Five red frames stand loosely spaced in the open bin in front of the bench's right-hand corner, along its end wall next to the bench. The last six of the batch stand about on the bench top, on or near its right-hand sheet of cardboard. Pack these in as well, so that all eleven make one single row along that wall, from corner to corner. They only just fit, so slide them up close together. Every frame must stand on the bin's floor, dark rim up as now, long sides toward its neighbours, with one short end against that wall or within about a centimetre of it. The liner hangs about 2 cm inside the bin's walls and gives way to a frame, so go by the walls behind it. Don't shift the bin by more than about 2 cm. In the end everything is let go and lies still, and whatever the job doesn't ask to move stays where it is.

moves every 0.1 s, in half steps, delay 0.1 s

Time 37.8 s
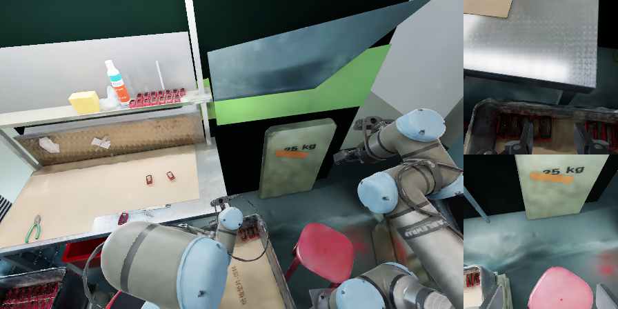C545 R602645383498588548600499505087 L480737378482587546593500536043

L393462583500488500506
L396476593500488500506
L396490601500488500507
L396492601500488500500
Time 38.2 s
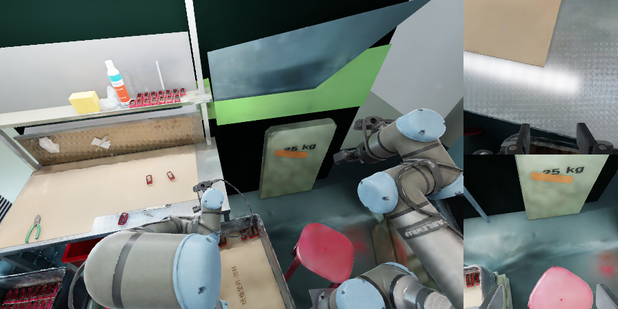C545 R602645383498588548600499505087 L460729393478587545590500543049

L395496599500488500500
L395496599499490498500
L396494601499490498500
L398494600500490500500
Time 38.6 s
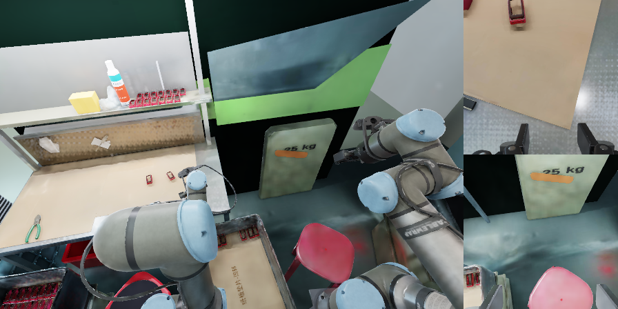C545 R602645383498588548600499505087 L441728411475586544587500550050

L398496600498488501505
L397496598498488501505
L397496598500488500506
L399498598500490500500
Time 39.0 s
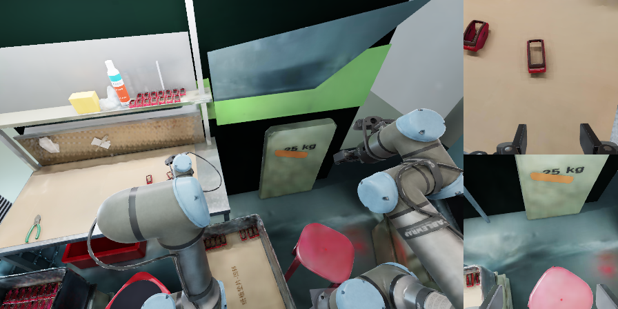C545 R602645383498588548600499505087 L422726430472586541583500556055

L418522582500492500500
L436542566
L465552537
L479540523
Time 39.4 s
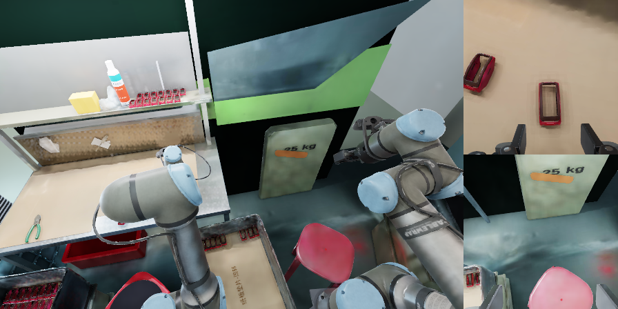C545 R602645383498588548600499505087 L408730444470586540580500560056

L496524507
L499510502
hold
hold
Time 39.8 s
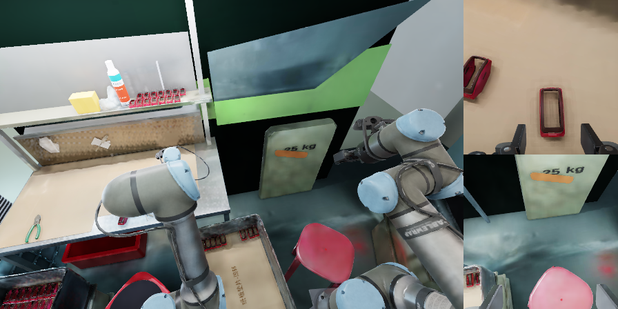C545 R602645383498588548600499505087 L406734446470586540580500560056

hold
L498514507499498498500
L493526512
L484550525
L480564533
L482560530
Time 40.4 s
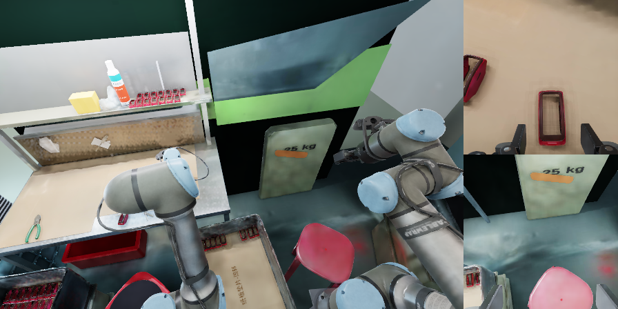C545 R602645383498588548600499505087 L404739449470587540580500561056

L485544521
L492522509500500500460
L495512506500500500460
L500502500500500500460
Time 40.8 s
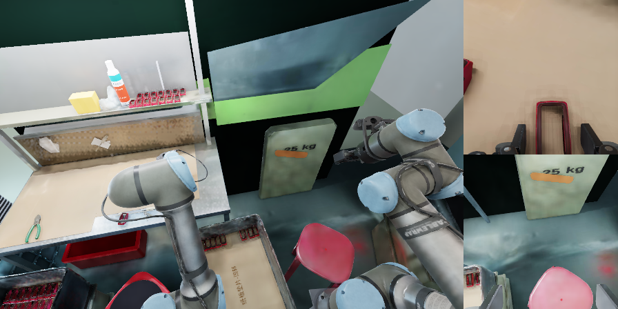C545 R602645383498588548600499505087 L402746452470587540580500561049

L500504500500500500470
L500502500500500500482
L500502500500500500482
L500502500498500501482
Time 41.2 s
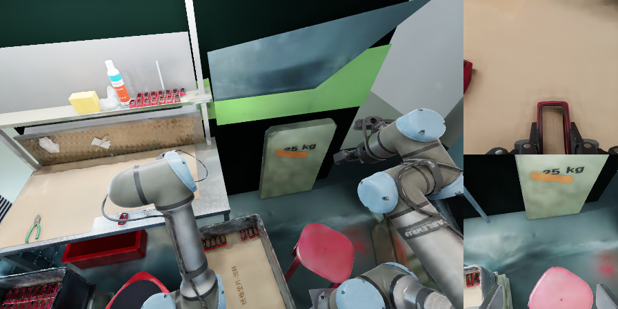C545 R602645383498588548600499505087 L402746452470587540580500561030

hold
L501488498
L503476497
L508440491
L513412486
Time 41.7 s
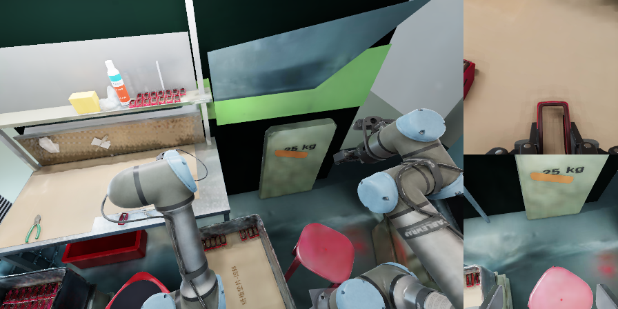C545 R602645383498588548600499505087 L402744452470587539580500561030

L536412460502504499490
L555432438502506499490
L582466410500510500490
L592482399501510502490
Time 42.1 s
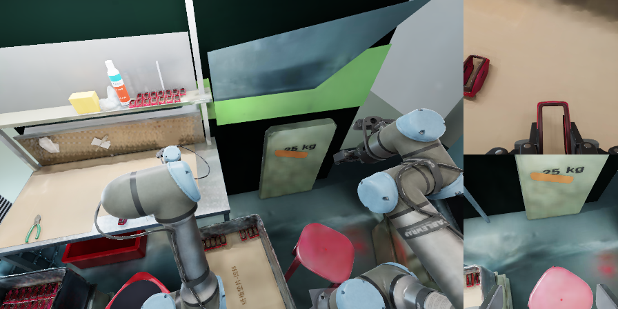C545 R602645383498588548600499505087 L409731444471587540581500558030

L599496388500512500490
L598496391502512499490
L599496390502512499490
L599498390501512502490
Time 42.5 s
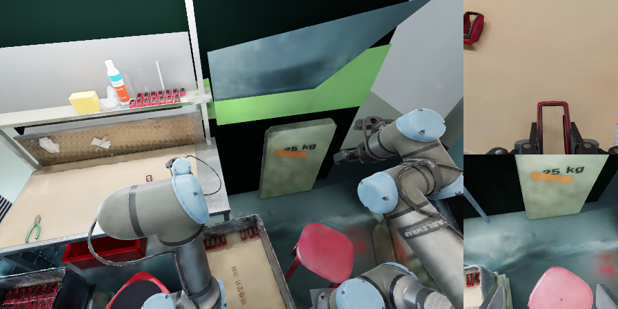C545 R602645383498588548600499505087 L427731424474587542585500552030

L599498388501512502490
L597498389500512500490
L599498388502510499490
L597498389502510499490
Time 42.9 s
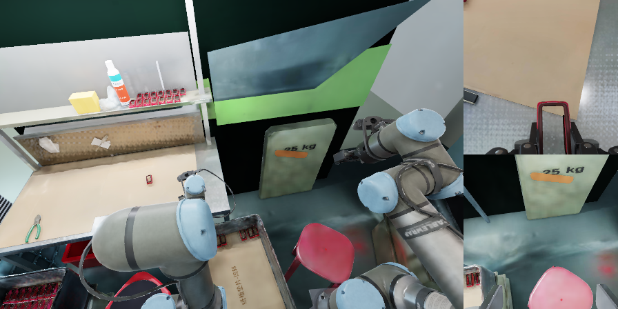C545 R602645383498588548600499505087 L445731403477587544589500546030

L599502390502512499490
L600506392500512500490
L603526402500512500490
L603546410500512500490
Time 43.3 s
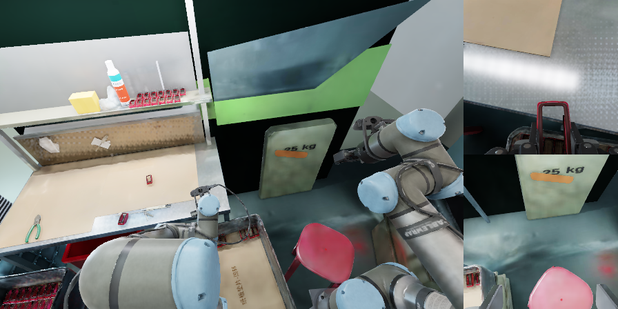C545 R602645383498588548600499505087 L463732383481587546592500539030

L596580437502510499490
L591600455500510500490
L579622479500508500490
L574628489500508500490
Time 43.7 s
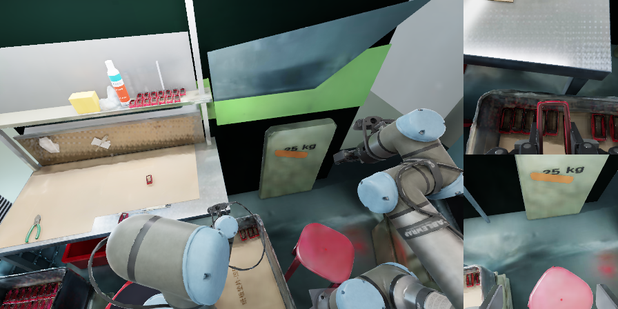C545 R602645383498588548600499505087 L481747372484587547595500533030

L567634501500506500490
L568632503500506500490
L560618506500506500490
L553606503500506500490
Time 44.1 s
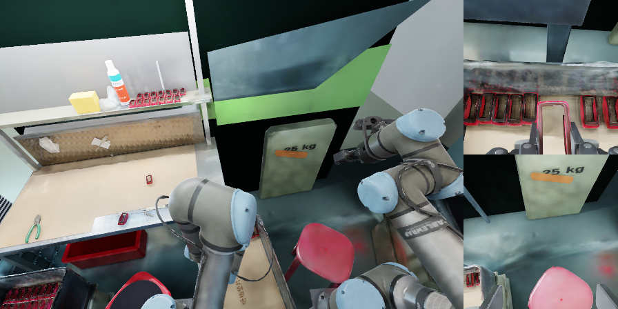C545 R602645383498588548600499505087 L493771371486587547596500528030

L537574504
L526550503
L511520503
L506508500
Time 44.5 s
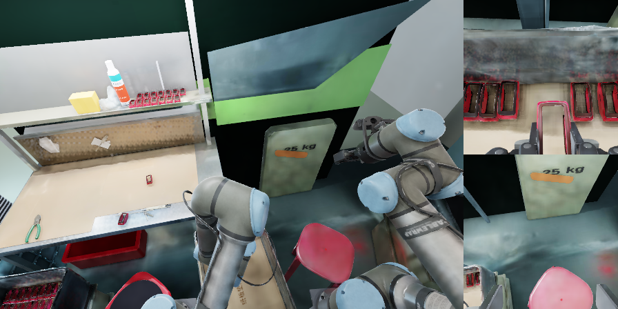C545 R602645383498588548600499505087 L500784371487587547596500526030

hold
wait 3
L497506511
L495514520502502499490
L489536541
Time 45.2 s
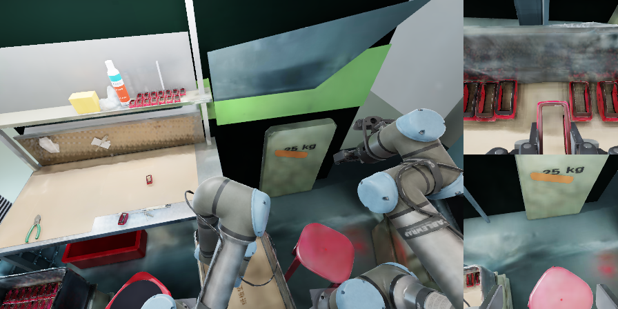C545 R602645383498588548600499505087 L500785372487587548596500526030

L484552554
L484566559
L486568552
L492568529
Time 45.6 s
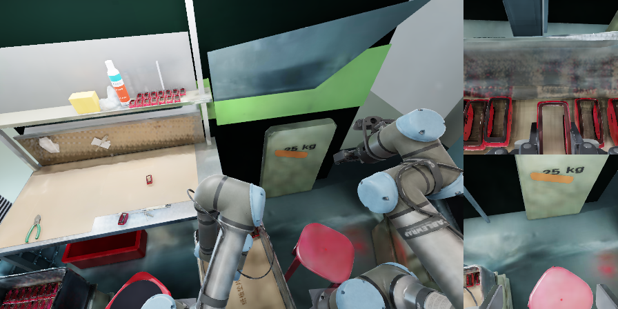C545 R602645383498588548600499505087 L497795381488587548597499526030

L496564514
L512546505
L523530508
L530514510
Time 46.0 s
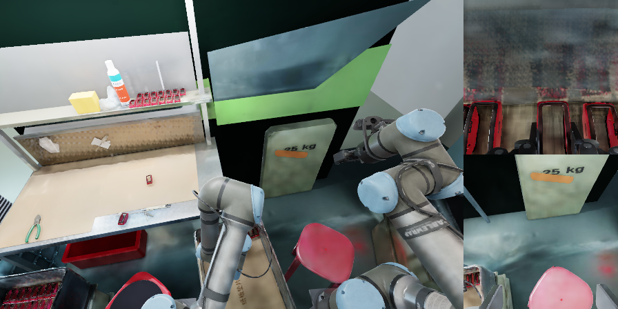C545 R602645383498588548600499505087 L498805385488587548597499525030

L529508506
L518502505501502502514
L509500502501502502505
L501498502500500500505
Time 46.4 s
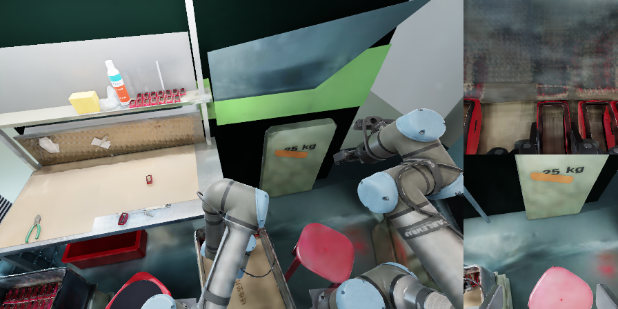C545 R602645383498588548600499505087 L502806386488587548597500525032

hold
hold
hold
hold
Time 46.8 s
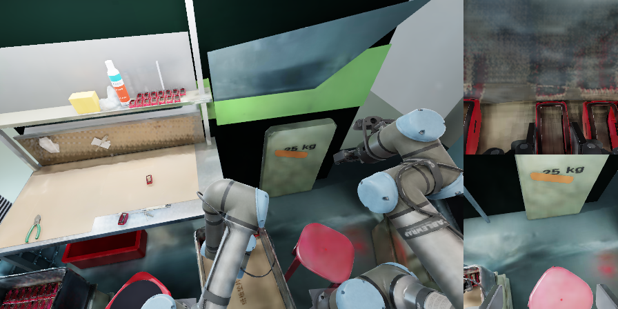C545 R602645383498588548600499505087 L502806386488587548597500525034

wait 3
L499486498
L501472498
L495436491
L492410486
L466382476
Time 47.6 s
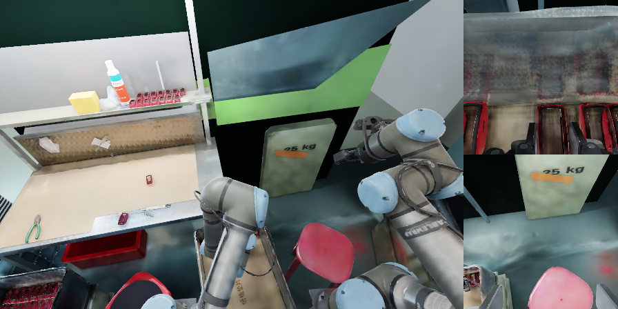C545 R602645383498588548600499505087 L502799385488587548597500525034

L446374472
L428370469500498500505
L428370469500498500505
L428370469500498500507
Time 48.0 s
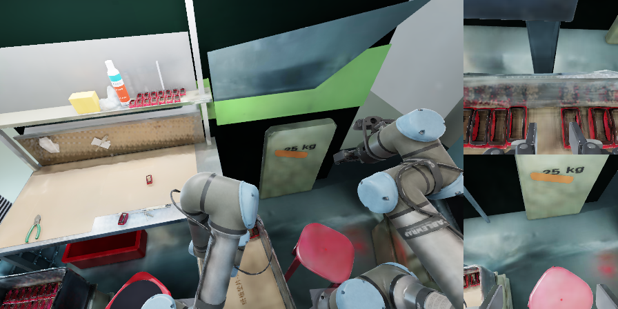C545 R602645383498588548600499505087 L492776380487587548597500526037

L428368467
L427370471
L423370472
L411380488500498500500
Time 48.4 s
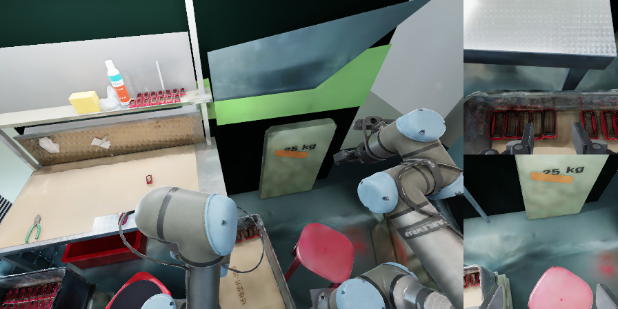C545 R602645383498588548600499505087 L479752374487587548596500526041

L400388500
L383414527500496500506
L375434544500498500506
L370462569500498500508
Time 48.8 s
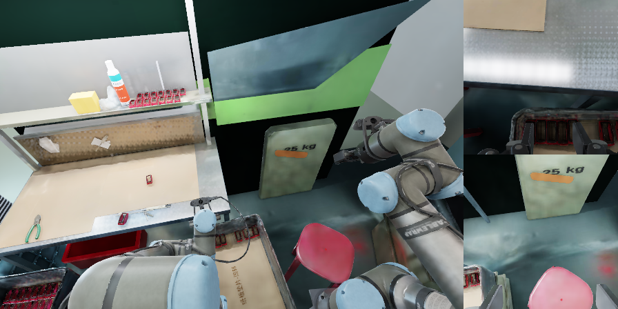C545 R602645383498588548600499505087 L460733375486587548596500528044

L373476580
L373490587501498502500
L373492587500496500500
L373494587
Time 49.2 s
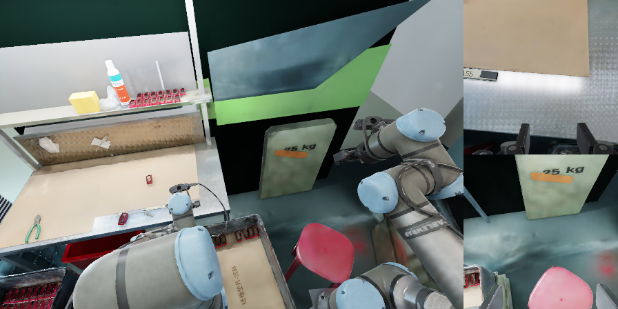C545 R602645383498588548600499505087 L436729389485587548596500529049

L373492587
L373494587500498500505
L373494587500498500505
L373494587500498500506
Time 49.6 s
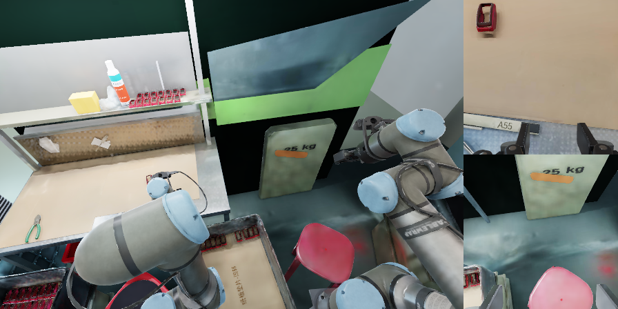C545 R602645383498588548600499505087 L413727405485587548595500531052

L373494587
L375494586500498500500
L377496585
L401518574500496500500
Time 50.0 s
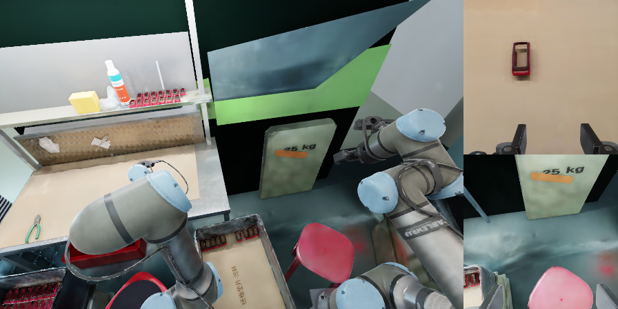C545 R602645383498588548600499505087 L390726421484587548595500532056

L423540564
L460550541
L476542526
L495524510
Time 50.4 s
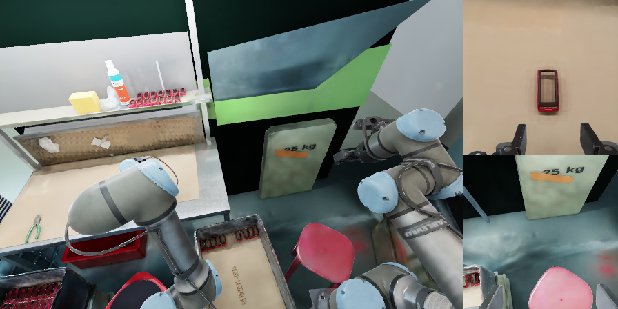C545 R602645383498588548600499505087 L377732431484587547594500533056

L497510505
hold
hold
L498512509
L496526516
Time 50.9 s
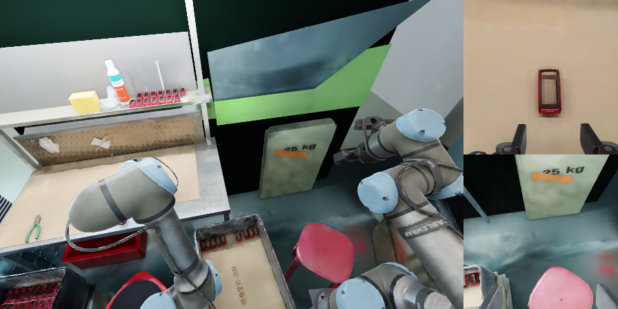C545 R602645383498588548600499505087 L376734432484587547594500533056

L492552529
L488568537
L489562534
L493546525
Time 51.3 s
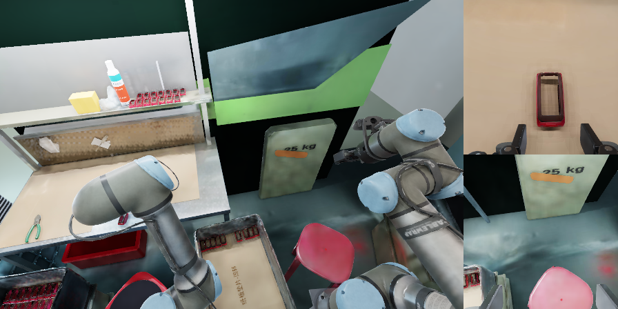C545 R602645383498588548600499505087 L375743437484587547594500533056

L498522513500500500460
L500512506500500500460
L501502502500500500460
L500504500500498500471
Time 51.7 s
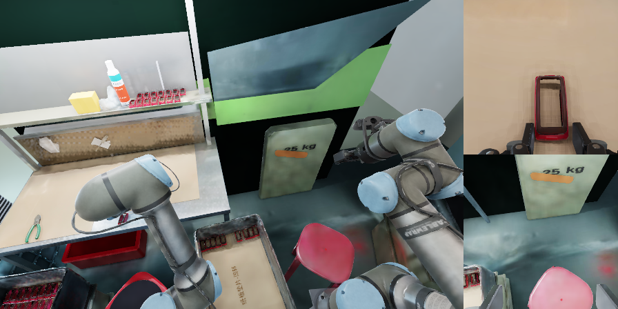C545 R602645383498588548600499505087 L374747439484586547594500533035

L500504500500498500482
L500504500500500500482
L502504499498500501482
hold
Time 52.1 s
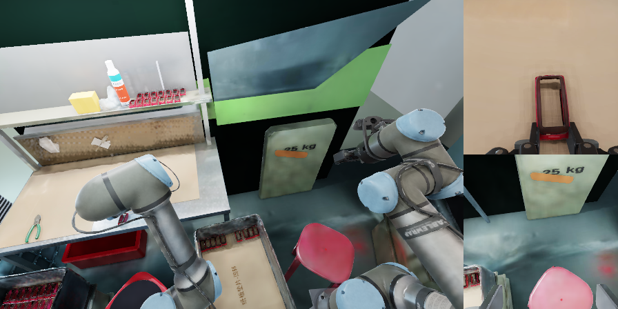C545 R602645383498588548600499505087 L374747440483586548594500533029

hold
hold
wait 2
L499490498
L501476498
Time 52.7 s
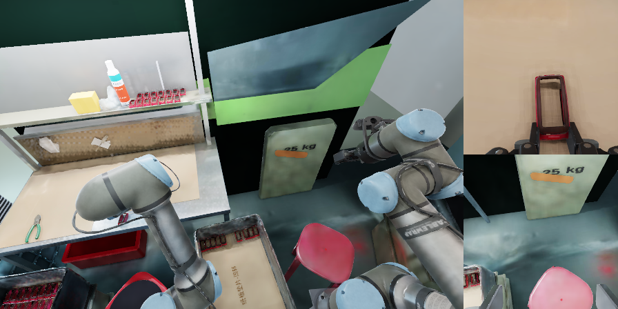C545 R602645383498588548600499505087 L374747440483587547594500533029

L506442492
L511412488
L536412467
L560432447502502499490
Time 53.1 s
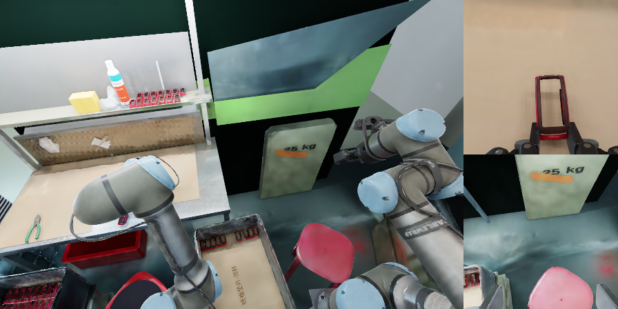C545 R602645383498588548600499505087 L376736438483587547594500533029

L588466423
L604484412
L612498405500502500490
L612498405
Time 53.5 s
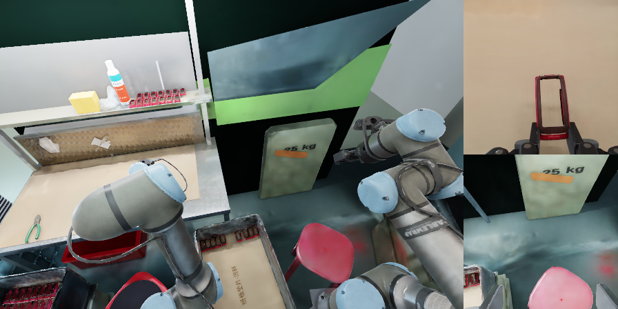C545 R602645383498588548600499505087 L392731424484587547595500532029

L612498405
L613498407501502502490
L612498405
L610498406
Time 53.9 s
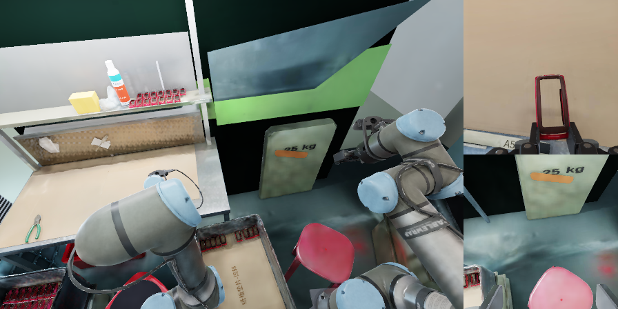C545 R602645383498588548600499505087 L413731406485587547595500531029

L612498405502502499490
L613498407
L612500405
L610500406500502500490
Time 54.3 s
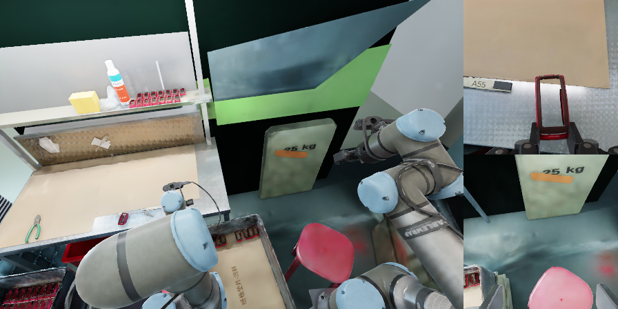C545 R602645383498588548600499505087 L434731389486587548596500529029

L612512412
L615524417
L615552429502502499490
L612570441
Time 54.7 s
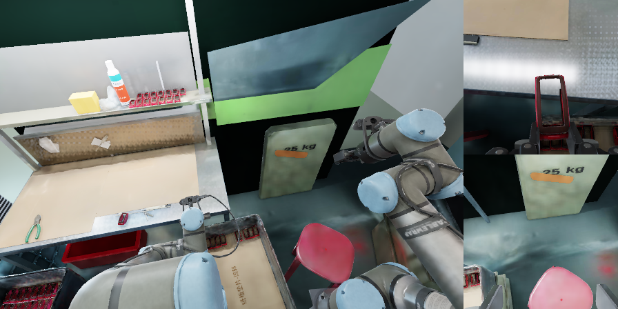C545 R602645383498588548600499505087 L454734373486587548596500528029

L603596460
L594606473
L585618486498502501490
L583620493
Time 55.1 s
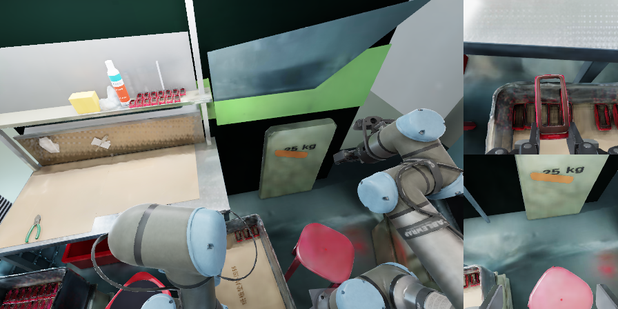C545 R602645383498588548600499505087 L473751366487587548596500527029

L582622495
L581622493
L574608495
L566596498
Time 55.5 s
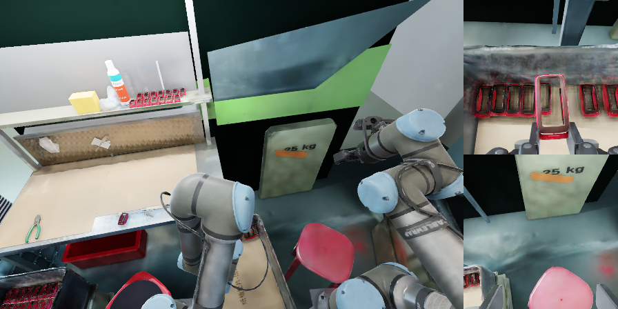C545 R602645383498588548600499505087 L488774365487587548597500526029

L543566498
L529544500
L511516501
L507506502
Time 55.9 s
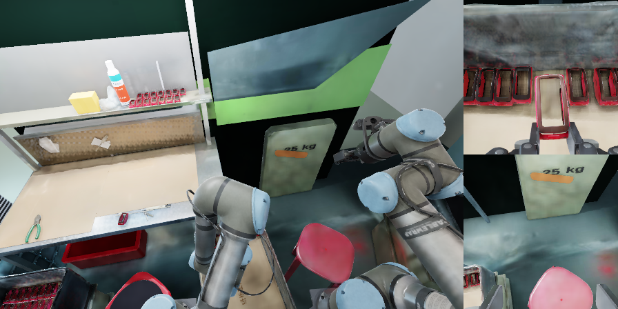C545 R602645383498588548600499505087 L496785364487587548597500526029

hold
hold
L500512506502502499490
L500526515
L502554529502504499490
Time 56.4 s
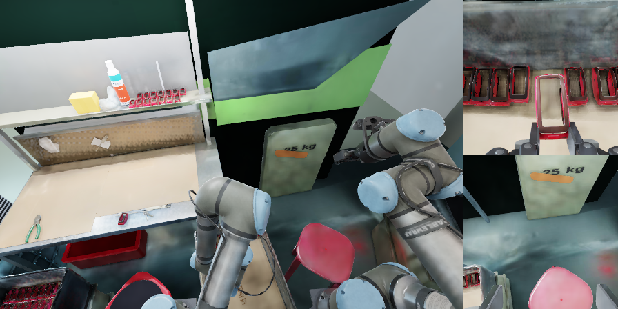C545 R602645383498588548600499505087 L496787365488587548597500525029

L502574537500504500490
L501580531
L498574521
L506552513
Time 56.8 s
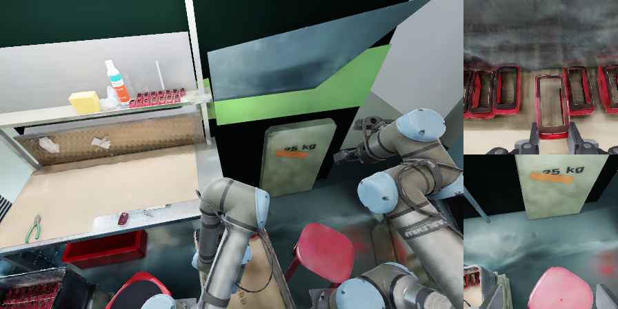C545 R602645383498588548600499505087 L497800370489587548597500523029

L514540513
L524518510
L527510507
L518500505500500500514
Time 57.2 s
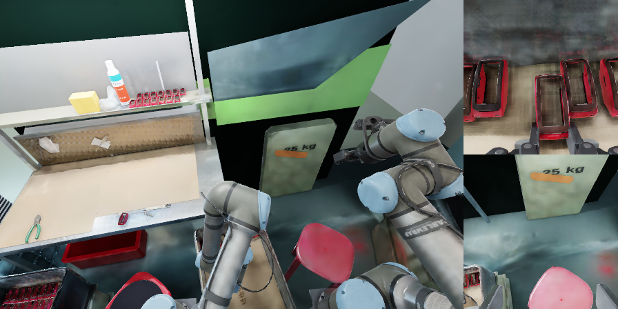C545 R602645383498588548600499505087 L499806372489587548597500523029

L510498505502500499507
L501498504502500499507
hold
hold
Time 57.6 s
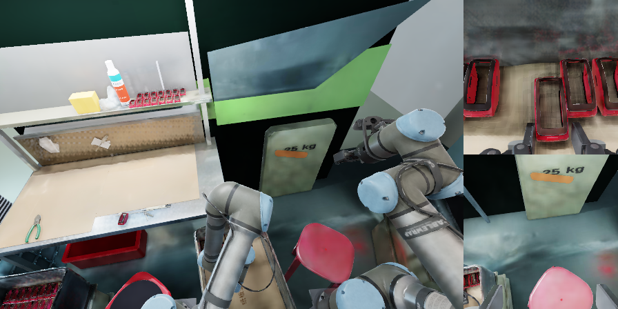C545 R602645383498588548600499505087 L501806373489587549597500523038

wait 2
L504500491
L507500479500496500500
L508502471
L506502471498494501500
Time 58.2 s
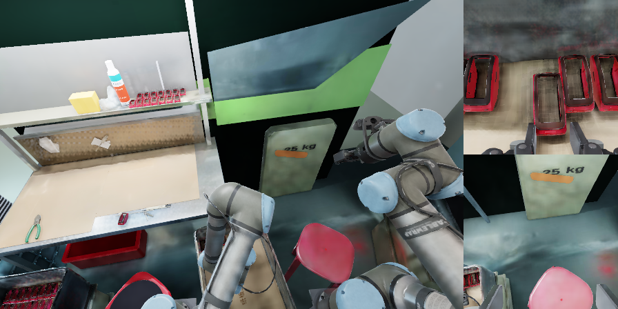C545 R602645383498588548600499505087 L502806371488586549597499524036

L503502482498498501463
L501502489498498501463
L498500507500500500464
L496500514500500500478
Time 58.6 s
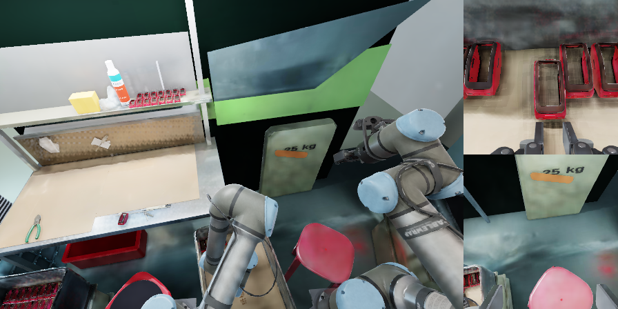C545 R602645383498588548600499505087 L503807368487587548597500526014

L493500525500500500492
L493500527
L493498527
L495498524
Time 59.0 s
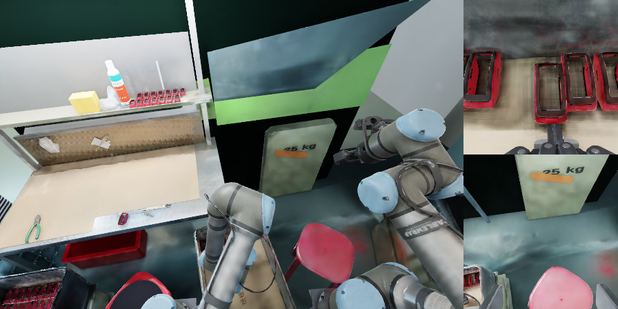C545 R602645383498588548600499505087 L501807372487587548597500526000

L496498516
L498498507
hold
hold
